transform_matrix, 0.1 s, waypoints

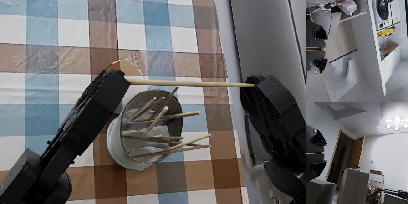R 418 -56 351, 81 52 28, 33 -1 -94, 3. L 419 132 352, 76 -59 27, -33 0 94, 7. Camera 297 206 709, 25 -31 -92, -8 -95 30
right matrix: 0.490 0.333 0.805 0.418 -0.853 -0.007 0.522 -0.056 0.180 -0.943 0.281 0.351; gripper: 0.003
left matrix: 0.554 -0.333 0.763 0.419 0.809 0.000 -0.588 0.132 0.196 0.943 0.269 0.352; gripper: 0.007

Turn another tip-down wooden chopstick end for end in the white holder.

right matrix: 0.495 0.323 0.807 0.418 -0.850 -0.011 0.526 -0.056 0.179 -0.946 0.269 0.349; gripper: 0.000
left matrix: 0.554 -0.330 0.765 0.400 0.809 -0.005 -0.588 0.143 0.198 0.944 0.264 0.342; gripper: 0.019
